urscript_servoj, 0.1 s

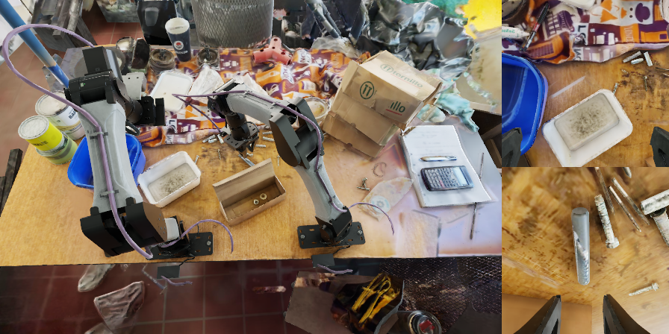R joints 40 130 108 -84 1 -1, 287 8 71, -20 -18 -96, 66 -75 1, 28. L joints 12 75 89 -78 6 10, 279 274 293, 45 -1 -89, 1 -100 2, 90. Camera -179 25 874, 45 -3 -89, -7 -100 0
servoj([0.6939, 2.2611, 1.8806, -1.4623, 0.0132, -0.0256]) # right
rq_move(175) # right
servoj([0.2161, 1.3170, 1.5617, -1.3654, 0.1091, 0.1814]) # left
rq_move(0) # left

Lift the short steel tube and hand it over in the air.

servoj([0.6973, 2.2537, 1.8528, -1.4584, 0.0133, -0.0480]) # right
